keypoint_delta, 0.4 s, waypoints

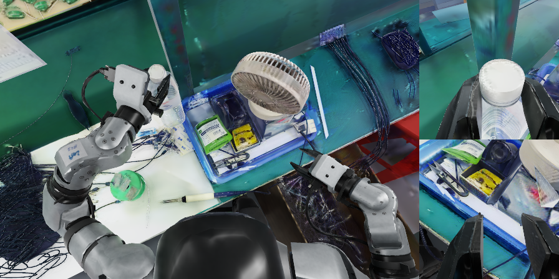R 210 582 102, -61 55 57, 53 -26 81, 33. L -100 446 244, 35 28 90, 93 2 -37, 33. Camera 720, 0 97 25, 100 0 0

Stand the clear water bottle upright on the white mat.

R423531518523532489480490494 L436539519485484510507487499
